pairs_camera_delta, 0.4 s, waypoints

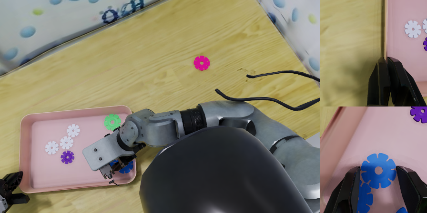R -121 124 692, -50 51 70, -51 -83 24, 40. L -312 151 653, 10 -34 93, 98 -14 -16, 3. Camera 713, 0 -28 -96

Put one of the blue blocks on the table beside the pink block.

R: position x=+0 y=-12 z=-42 rotation rx=-0.1 ry=+1.0 rz=+0.6 grip=-3 | L: position x=+0 y=+0 z=+0 rotation rx=-0.5 ry=-0.4 rz=-0.1 grip=-3
